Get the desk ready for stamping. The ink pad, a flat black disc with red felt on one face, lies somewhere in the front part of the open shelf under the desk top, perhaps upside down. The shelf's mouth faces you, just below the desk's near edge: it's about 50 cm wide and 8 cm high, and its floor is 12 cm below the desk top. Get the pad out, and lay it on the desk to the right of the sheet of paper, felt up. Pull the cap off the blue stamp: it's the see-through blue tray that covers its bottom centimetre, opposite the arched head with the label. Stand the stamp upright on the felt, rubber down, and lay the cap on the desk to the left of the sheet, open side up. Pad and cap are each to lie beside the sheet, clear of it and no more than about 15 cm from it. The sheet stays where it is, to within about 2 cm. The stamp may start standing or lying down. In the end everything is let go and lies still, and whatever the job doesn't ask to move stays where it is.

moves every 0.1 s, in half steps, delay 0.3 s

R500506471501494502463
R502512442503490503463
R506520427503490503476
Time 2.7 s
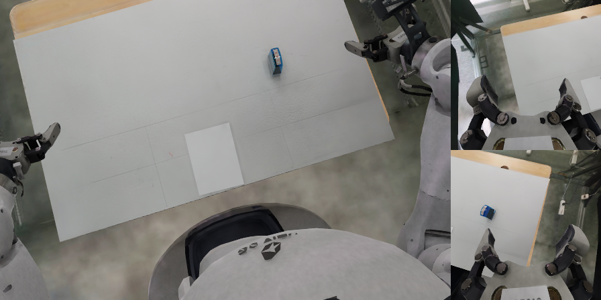C581 R572695348458562567584497554126e592688233 L406687296500559581600495503126e441674180

R504514449501494502494e529490444
R506514450499494502500e533486443
R504514437501488502500
R506520427503488503500
R505514452501494502500
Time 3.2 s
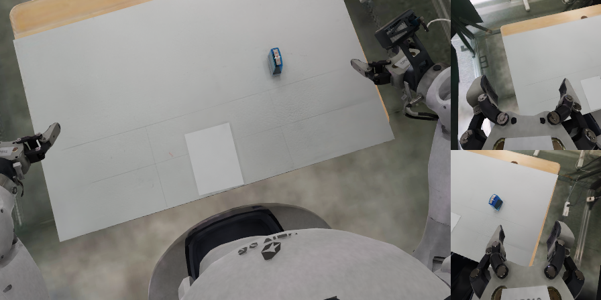C581 R572697334451558565579499561090e595686220 L406687296500559581600495503126e441674180

R504514449501494502500e532472445
R503512438503490503500e543462431
R507524423500488500500
R504516449499492502500
R504514449501494502500e530460452
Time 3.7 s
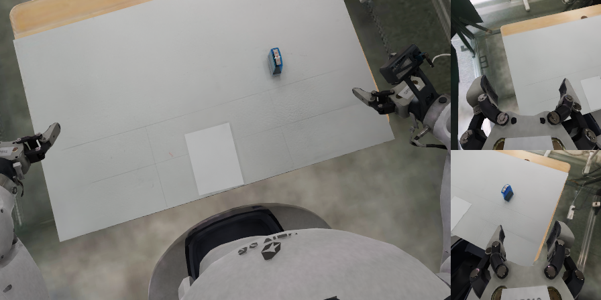C581 R572701319443554562573499568090e601680205 L406687296500559581600495503126e441674180

R503512438503490503500e535448441
R505524423499486502500
R504516449499492502500
R505516452499494502500e517458461
R503514438503490503500e521448456
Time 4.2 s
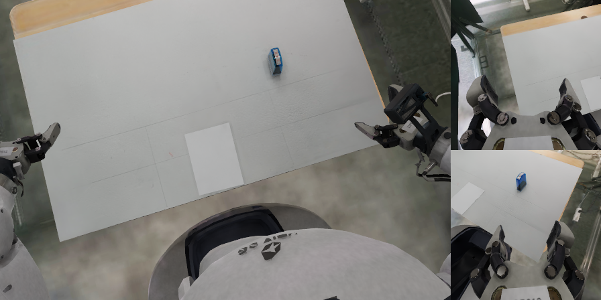C581 R573704304436551557566499575090e606670191 L406687296500559581600495503126e441674180

R504522420501488502500
R505516447499494502500
R504518451499494504500e526454476
R501518440503490505500e534442474
R499530423499488504500
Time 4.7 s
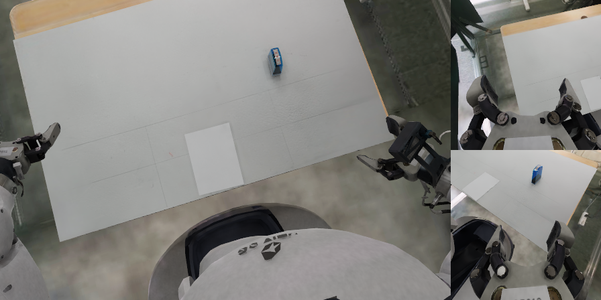C581 R574707290431548553561499580090e608660181 L406687296500559581600495503126e441674180

R493536431501490504500
R486542440502492507500e533458495
R485540450502494507500e550458506
R478552452500492506500
R472558461502496509500
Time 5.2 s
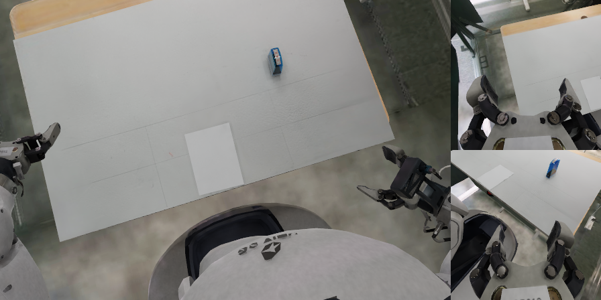C581 R572713277425542550554497584090e612651177 L406687296500559581600495503126e441674180

R469554470502496509500e521510521
R467556478502498509500e520520526
R464562481502498507500
R463560483502498507500
R473540492502500507500
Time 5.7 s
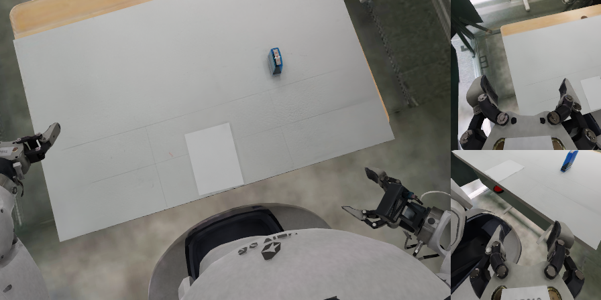C581 R566727268420536548551498586090e617650180 L406687296500559581600495503126e441674180

R479534494503500505500
R481532495503500505500
R481530493
R485526496501500504500
R487520496
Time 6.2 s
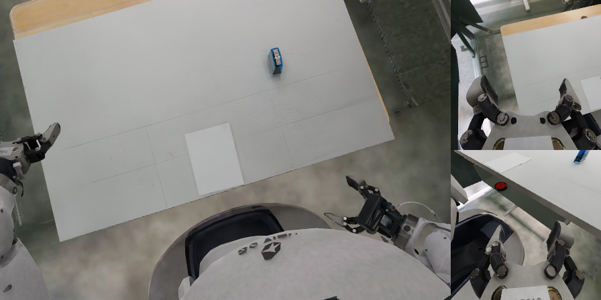C581 R560738265418531549551499586090e617657184 L406687296500559581600495503126e441674180

R490516497501500502500
R490512497
R490512497
R490510497501500502500
R492510498
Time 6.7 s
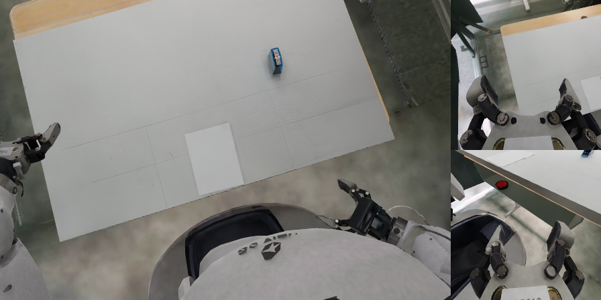C581 R557743264418529549551499586090e615661186 L406687296500559581600495503126e441674180

R494510498
R496504501
hold
hold
hold
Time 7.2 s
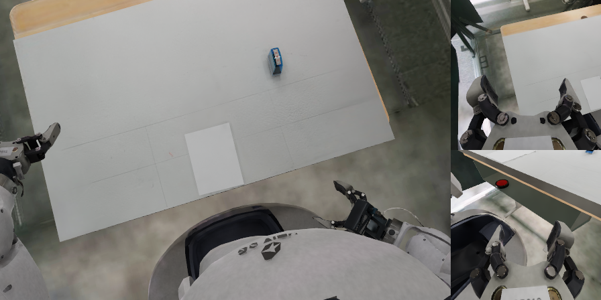C581 R556745263418528549551499586090e614662187 L406687296500559581600495503126e441674179

R509476505 L517510478502506499464
R523452509499500498500 L532520453506514500464
R532442511 L538530438504516499476
R521462506499500496500 L522520459501508498494
R521462506 L524518461502508499500
R525448507499500496500 L534518454506514500500
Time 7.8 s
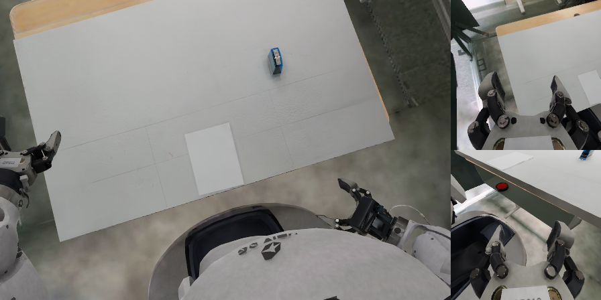C581 R559738265418529549551500586090e616658185 L411690289507556583600495495091e445673172

R532440511498498493500 L538532438504514499500
R521462506 L522520460502508499500
R518466511 L522520460502508499500
R521458514499500496500 L532520453506514500500e505466445
R526446520500500494500e524462496 L538530438505514497500e502454434
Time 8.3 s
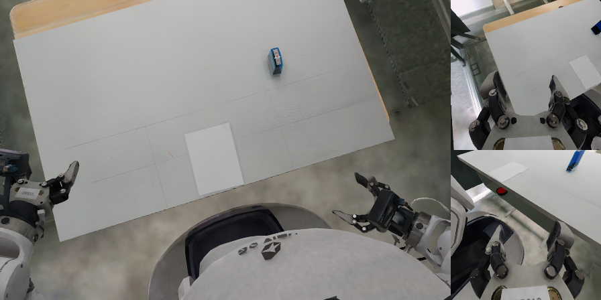C581 R565727267419533548551499586090e619650181 L418695279516553583599495485091e450668160

R518466511e524470503 L525524457501510498500
R510476515499496496500 L527524458501510498500
R509472527497496495500 L535522450504514499500e494458455
R507462540499494496500 L538532438502514499500e490448447
R505474526 L525526457498510499500
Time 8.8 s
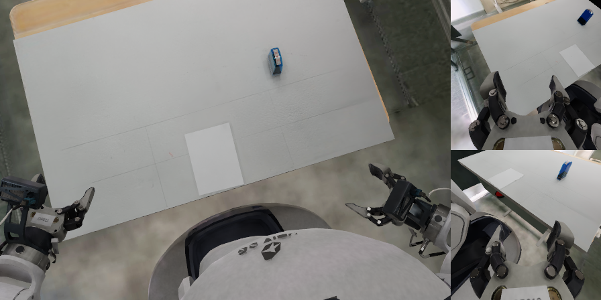C581 R569718271420536548551499586090e623645181 L426698269525548584596496473091e452661149

R500482535501496496500e531498530 L526522460501512498500
R497484547497496495500e541502545 L535522452506516500500e484456468
R493480554499492496500 L538532438505514497500e476444462
R495486534501494496500 L527526456499510498500
R492490541501494496500 L527524458499510498500
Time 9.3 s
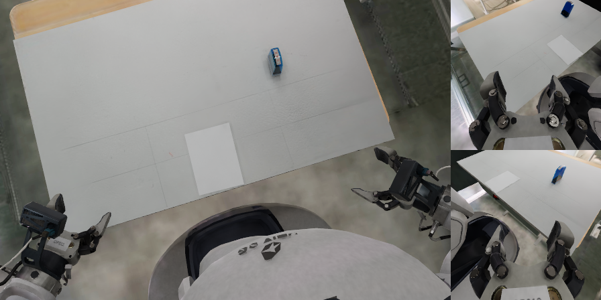C581 R570712280419539544548500588090e628645186 L433703258535543583593498462091e451653141

R488492555499494498500e543506568 L535522452504514499500e468456481
R485488568501492496500e552502588 L540532439505516497500e456444479
R492498537499492496500 L529524456501512498500
R490494541499494496500 L525530463501508498500
R488494557497494495500 L531534463508510500500e475486501
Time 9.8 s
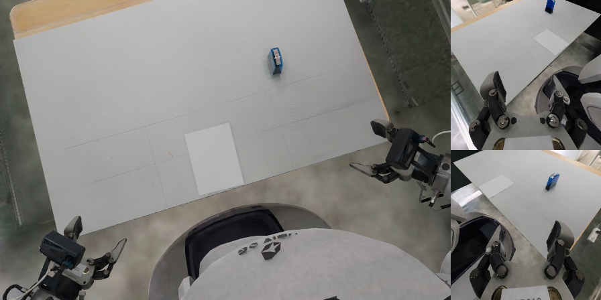C581 R567709293418542540544499590090e636648199 L442709246545539580587499451091e446643136

R485488566501492496500e532496590 L535544458506510500500e472488502
R487490567501492496500e532486599 L533554466506508500500
R487492567499490496500 L529560477510506501500
R488492565499492496500 L527558487510504501500
R493496538499494496500 L522562496511500499500
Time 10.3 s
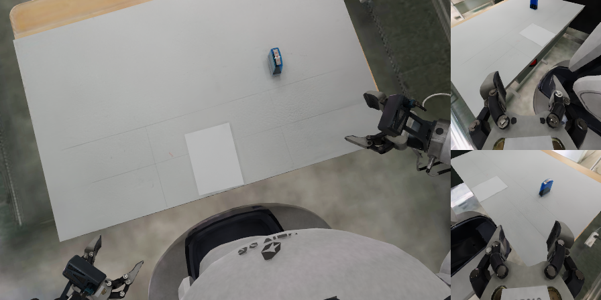C581 R564707307418544535539499592090e642648217 L449718237551535579583502445091e441641136

R499500512 L520568504513498499500
L519574507514496502500
Re507484510 L513546506508498500500
Re507482510 L513546506506498500500
L514558510512498503500
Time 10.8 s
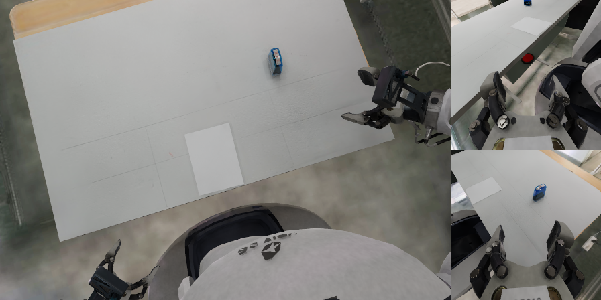C581 R563706315417546532535499594090e645647230 L454734236551526582583511445091e443651143

L520572510514496502500
L510546507508498500500
L515544519504498499500
L520548531508496502500
Re505486510 L521538527506496500500
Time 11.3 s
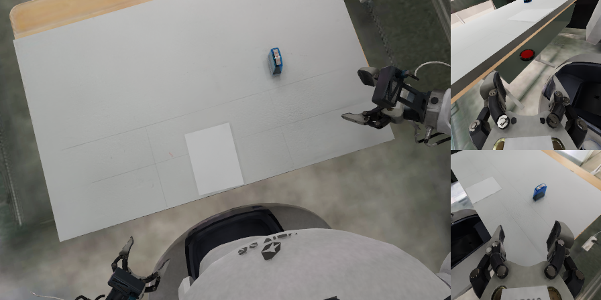C581 R563706315417547531535499594090e646645231 L458746238549519585583517447091e446663153

Re505484510 L518524530502496501500
L517518536500494500500
L522514540
L512510522
L509508519500498500500
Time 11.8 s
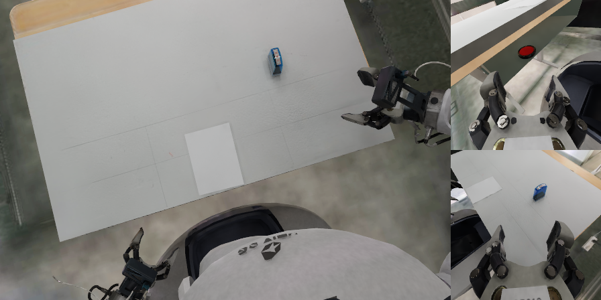C581 R563706315417547531534499594090e646644232 L462754245546516587585519451091e450670163

L509508519
L513506520500498500500
L508506515
L509506513
L507506512500498500500
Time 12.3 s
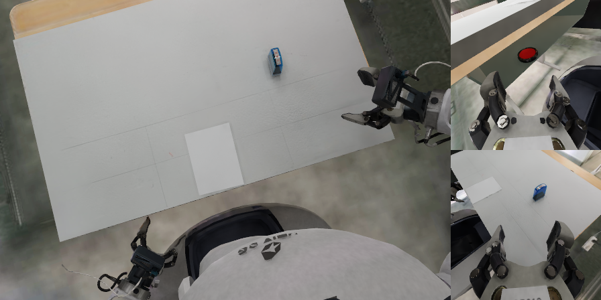C581 R563706315417547531535499594090e647643232 L464756250544516588586519453091e452672167

L509506513
Re505490505 L509506513
Re504490507 L505504510
L503502505
hold
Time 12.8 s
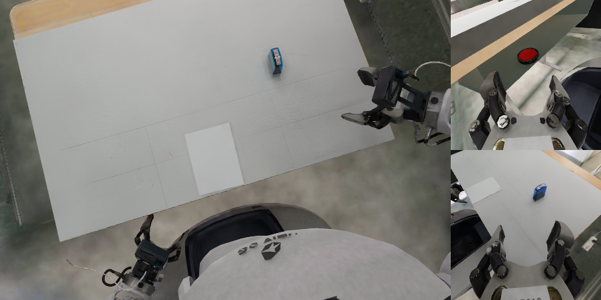C581 R563706315417546531535499594090e647643232 L466758253543516589587519454091e453674169

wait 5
L513500518
L526502534
L532496547502498501500
L531496546
L531496544
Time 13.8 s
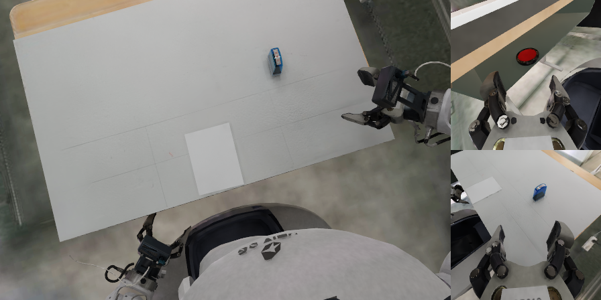C581 R563706315417547531535499594090e647642233 L469759257543517588587519454091e455675171

L527498545
L515498529
L512500524
L512504524
L515500527
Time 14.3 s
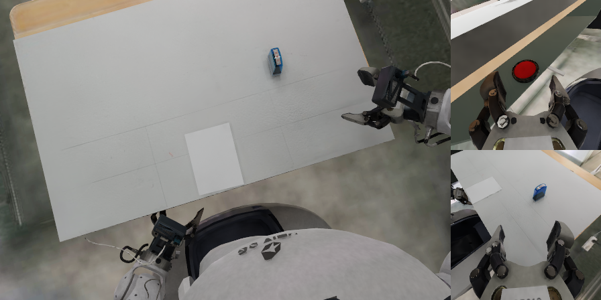C581 R563706315417547531535499594090e647642233 L475758267542516589587520455091e458677176

L509500519
L508502515
L507502512
L507500512
L505500512
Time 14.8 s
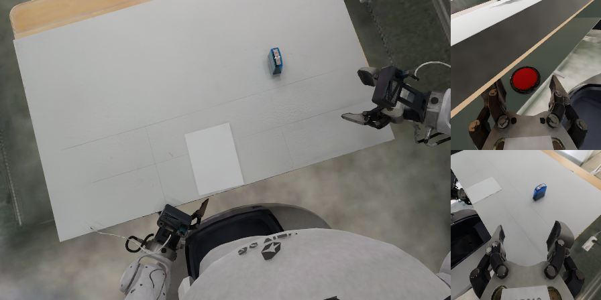C581 R563706315417547531535499594090e647642233 L478759272542517589587520455091e460678179

L505502512
L505502512
L504502507
L503500505500500500465
L500500500500500500465
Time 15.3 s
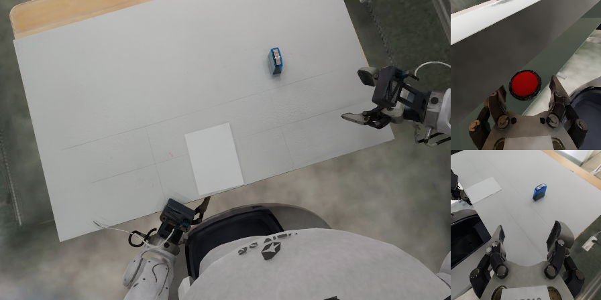C581 R563706315417547531535499594090e647642233 L479759275542517589587520455091e460678182

L500500500500500500478
L500500500500500500486
L500500500500500500486
L500500500500500500486
hold
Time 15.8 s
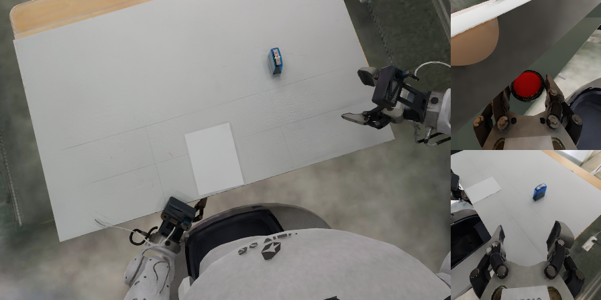C581 R563706315417547531535499594090e647642233 L480759276542517589587520455071e460678181

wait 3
L490496485
L482492470
L467496449498502501490
L459500438
L462500445498502501490
L464502444496502501490
L461498441496502501490
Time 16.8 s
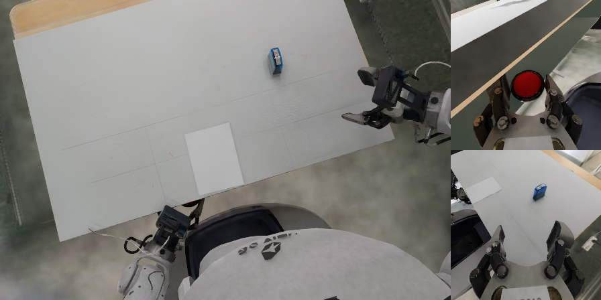C581 R563706315417547531535499594090e647642233 L475758268543517588586520454071e458676176

L463502446
L463498446499502502490
L461494441
L462498443498502501490
L464494444
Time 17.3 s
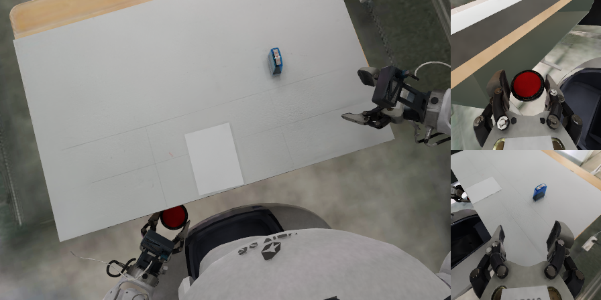C581 R563706315417547531535499594090e647642233 L467758255545519587585519451071e453673168

L463486442500504500490
L468490451
L479458473498504501490
L488422482498506499490
L493394488502510501490
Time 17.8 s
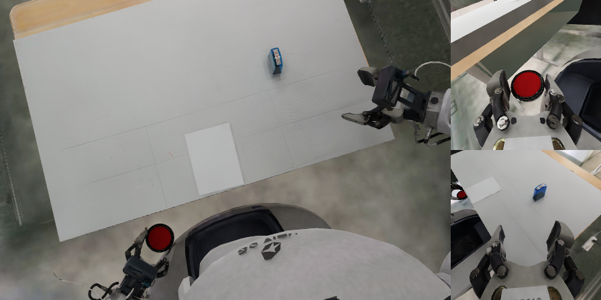C581 R563706315417547531535499594090e647642233 L459755241547519586584520449071e448667160

L498388493502510501490
L499382498502510501490
L501384496500510500490e463420446
L514402508499510502490e469436464
L532422518499512502490
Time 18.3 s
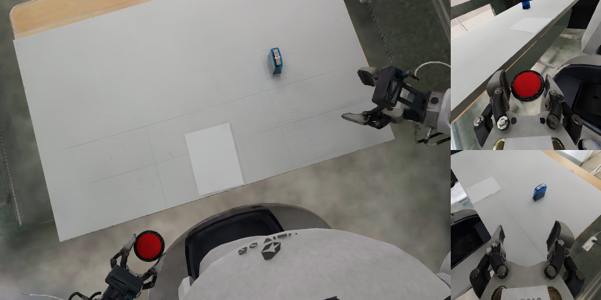C581 R563706315417547531535499594090e647642233 L457732239553520582580519444071e443655146

L546452534502510501490
L552478542502510501490
L554490543500508500490
L554492544500508500490
L558494546500508500490
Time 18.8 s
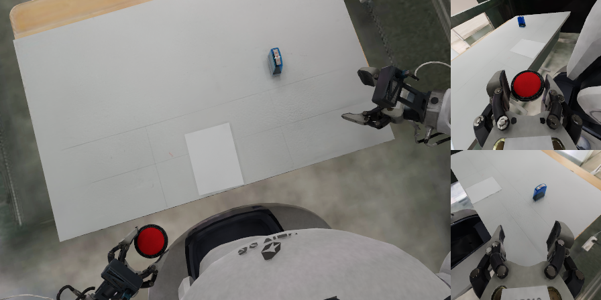C581 R563706315417547531535499594090e647642233 L465716245559521578575519437071e439647140

L559494550502508499490
L539494532
L537496531500504500490
L550500537498506501490
L561492549501508498490
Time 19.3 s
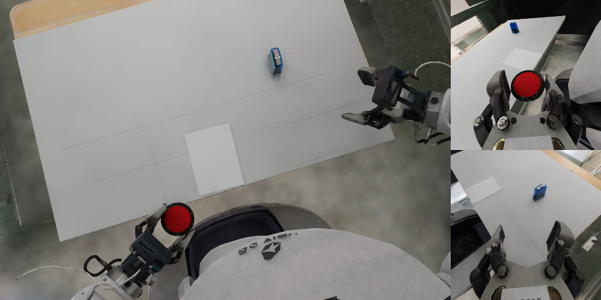C581 R563706315417547531535499594090e647642233 L478715256564521574571520433071e442654145

L537494531502506499490
L535496531502506501490
L547504538498506501490
L559496548500508500490
L537496529
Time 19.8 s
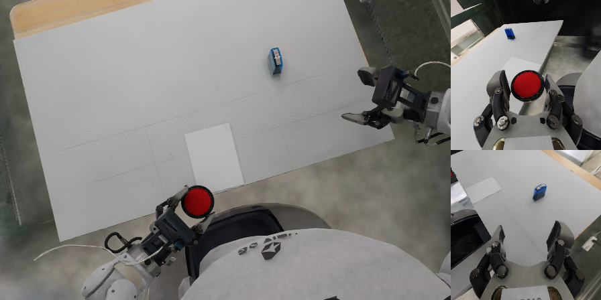C581 R563706315417547531535499594090e647642233 L488716264567523570568520429071e445661151

L535498529501504498490
L548504537498506499490
L560498546500508500490
L537498529e503518532
L535498529500506500490e503518534
